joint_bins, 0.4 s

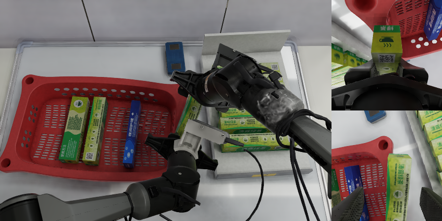R joints 39 97 -82 -9 55 60, 359 -86 212, 37 16 -91, -31 -90 -29, 63. L joints -67 110 -74 53 51 -76, 280 -46 134, 68 -7 -73, 34 91 23, 26. Camera 7 0 868, 43 -1 -90, -3 -100 0

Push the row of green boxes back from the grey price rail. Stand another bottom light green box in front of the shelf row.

130 130 125 127 129 132 161 129 128 129 128 126 128 26
